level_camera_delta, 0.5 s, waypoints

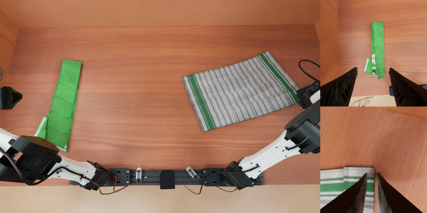R 648 870 324, 41 87 26, 35 12 -93, 22. L -501 602 243, 4 89 45, 100 -1 -7, 62. Camera 890, -1 95 32, 100 1 0

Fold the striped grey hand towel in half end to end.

R475442504499500501520 L500500500500500500499
